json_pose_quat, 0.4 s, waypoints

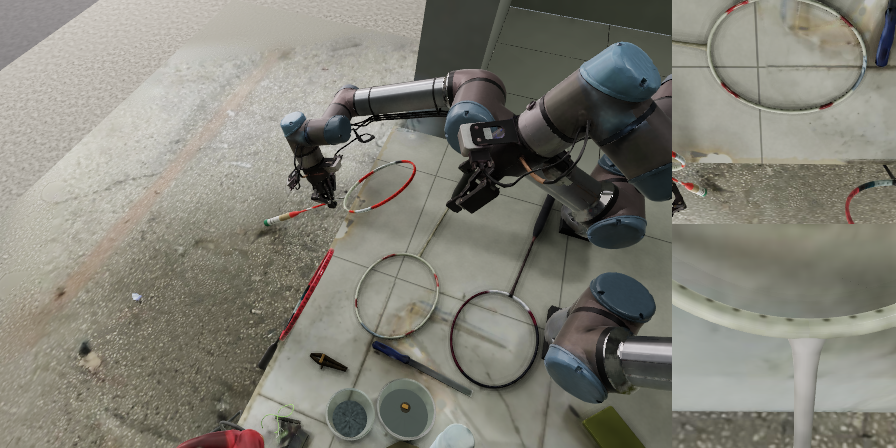R 731 -40 -73, -39 4 -92, 2 100 3, 8. L 367 254 442, 48 -2 -88, 1 100 -2, 88. Camera 357 816 1007, 24 -57 -79, -92 -39 0
{"right": {"position": [0.731, -0.040, -0.073], "rotation": [0.199, -0.008, -0.980, -0.019], "gripper": 0.008}, "left": {"position": [0.367, 0.254, 0.442], "rotation": [0.249, 0.000, 0.968, -0.012], "gripper": 0.088}}

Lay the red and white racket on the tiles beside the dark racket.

{"right": {"position": [0.740, -0.036, -0.023], "rotation": [0.164, 0.057, -0.984, -0.046], "gripper": 0.000}}
